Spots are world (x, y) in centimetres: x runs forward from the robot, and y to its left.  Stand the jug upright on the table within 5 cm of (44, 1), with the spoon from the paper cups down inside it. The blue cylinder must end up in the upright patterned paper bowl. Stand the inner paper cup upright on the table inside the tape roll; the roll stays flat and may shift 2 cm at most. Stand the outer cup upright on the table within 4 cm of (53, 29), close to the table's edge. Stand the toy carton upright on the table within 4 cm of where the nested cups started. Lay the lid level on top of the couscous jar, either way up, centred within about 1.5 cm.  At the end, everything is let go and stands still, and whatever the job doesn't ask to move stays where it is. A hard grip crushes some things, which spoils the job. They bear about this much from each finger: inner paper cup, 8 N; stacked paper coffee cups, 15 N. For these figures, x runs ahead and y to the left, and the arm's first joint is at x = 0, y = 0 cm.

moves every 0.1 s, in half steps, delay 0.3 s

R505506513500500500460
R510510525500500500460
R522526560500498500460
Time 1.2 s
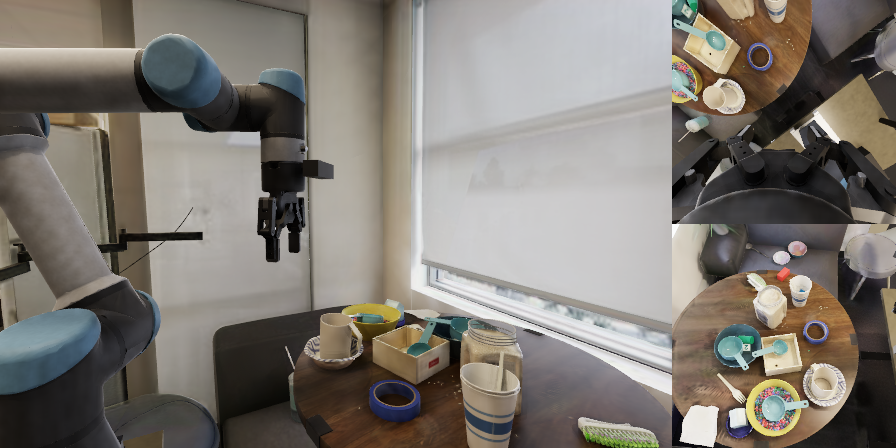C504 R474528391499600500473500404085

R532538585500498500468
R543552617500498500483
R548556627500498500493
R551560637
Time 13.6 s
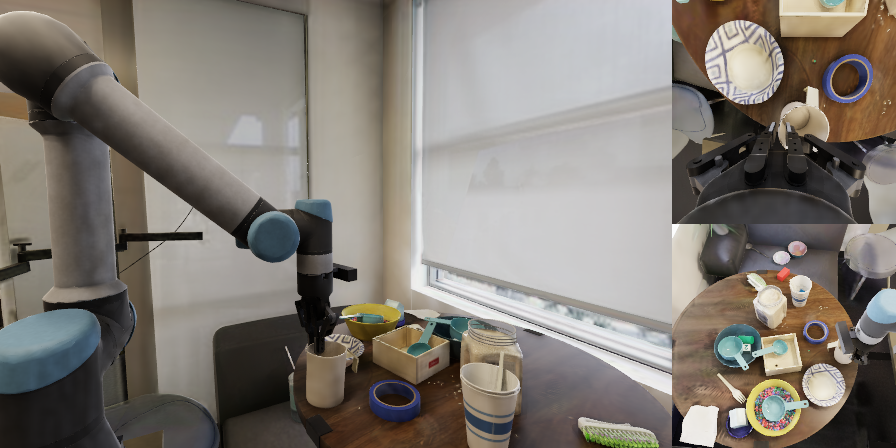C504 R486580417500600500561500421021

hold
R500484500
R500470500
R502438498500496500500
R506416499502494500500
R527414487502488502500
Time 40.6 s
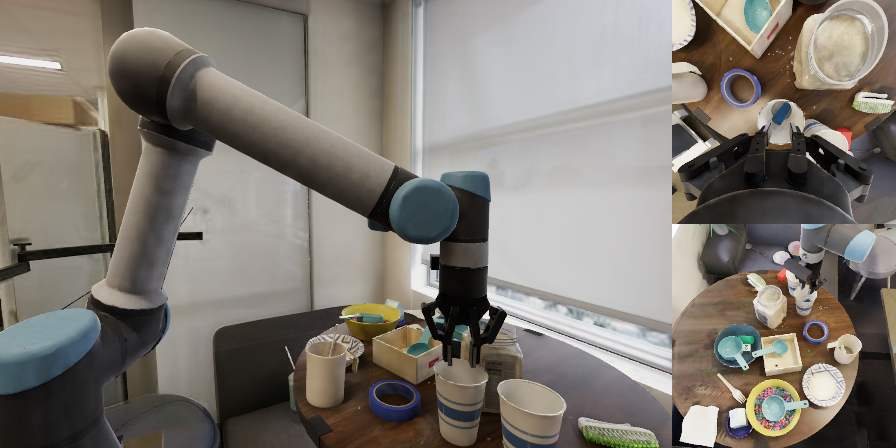C504 R549571381500600500598500480030

R498504504500500500510
R496502502
R496502502
hold
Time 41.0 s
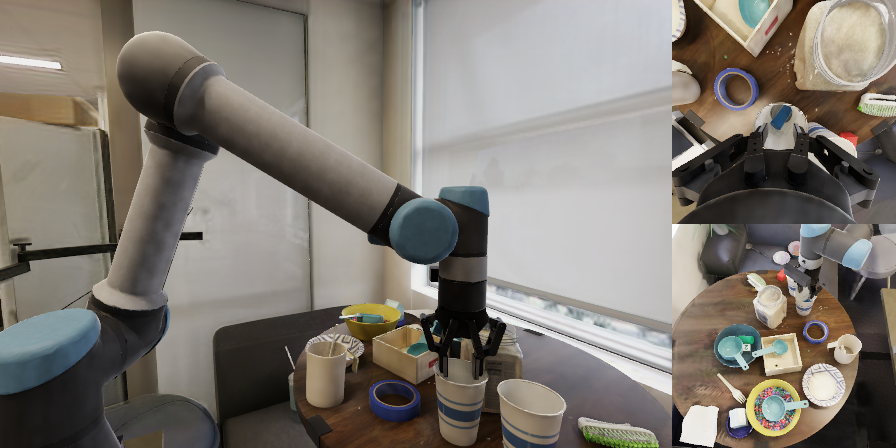C504 R549575382500600500598500480041

hold
hold
R500500502
hold
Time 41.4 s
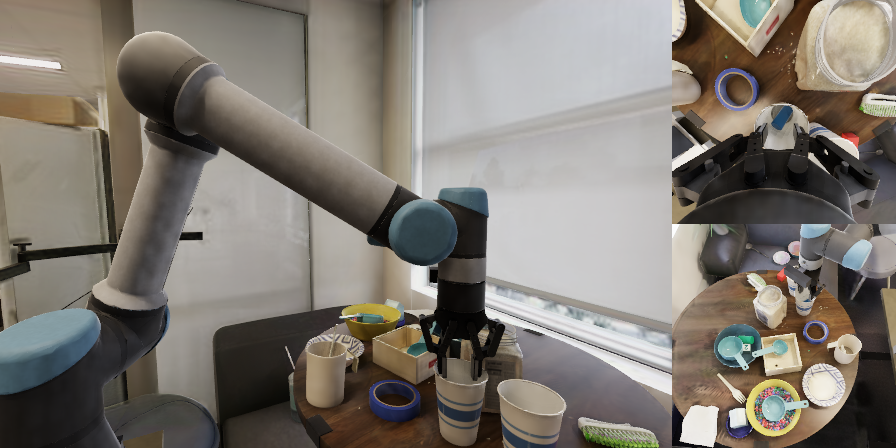C504 R548576382500600500598500480041

R500502502
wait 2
R500504500
R500504500
R500506500
R500504500
R500506500
R500506500
R500506500
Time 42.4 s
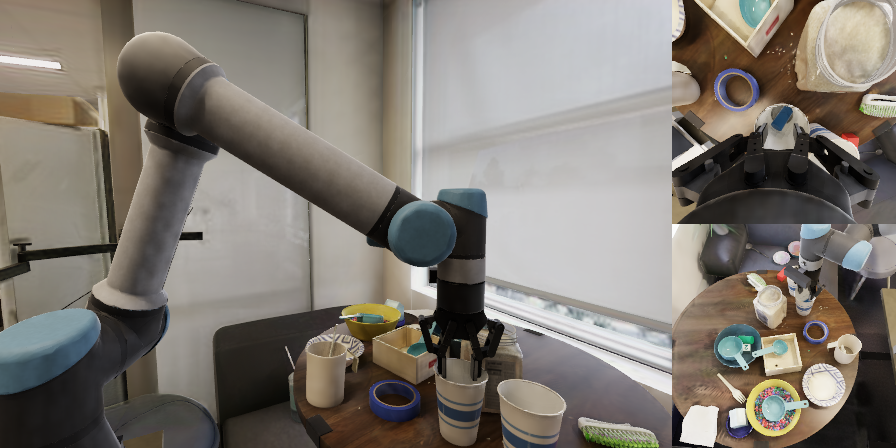C504 R548576382501600500598500480041

R500506500
R498506500
R498506500
R500500500
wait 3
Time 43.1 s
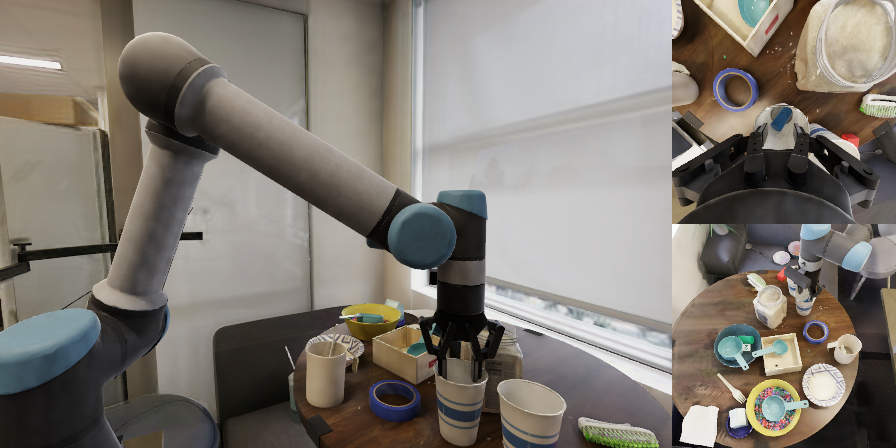C504 R548576382501600500598499480041

hold
R500502500500508500500
R500502500500514500500
R500500500500534500500
R500500500500548500500
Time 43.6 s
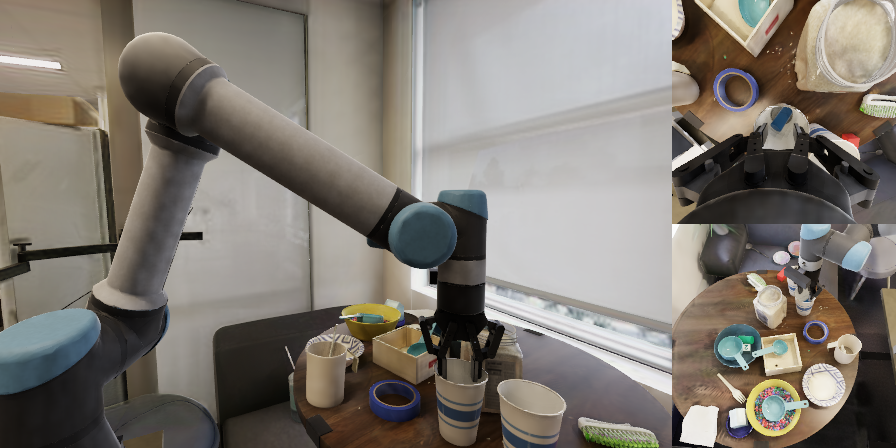C504 R548576382500600500598500480041

R500500500500572500500
R500500500500582500500
R498500500500590500500
R498500500500590500500
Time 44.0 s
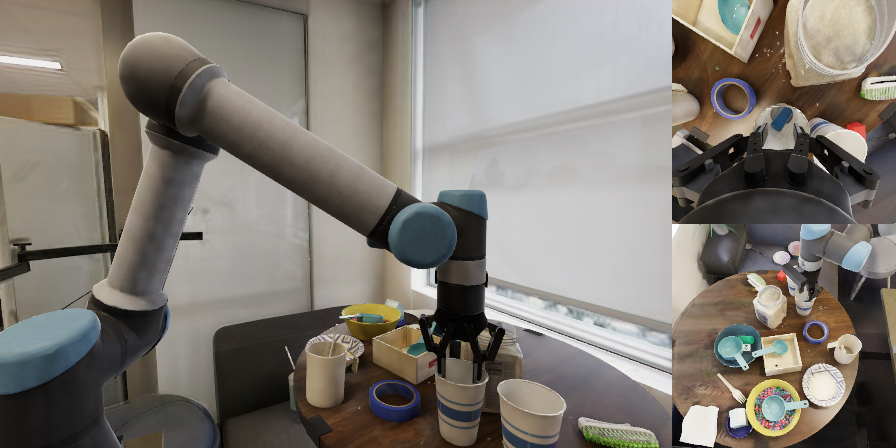C504 R548576382501600500591500459041

R500500500500592500500
R500500500500592500500
R500500500500590502500
R498500500500590502500
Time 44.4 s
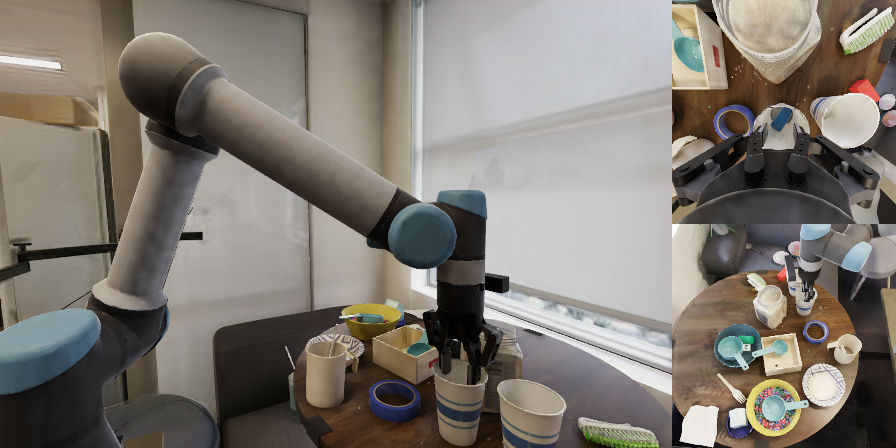C504 R548576382501600500556500417041

R500500500502578500500
R500500500500568500500
R500500500500546500500
R498498498500532500500
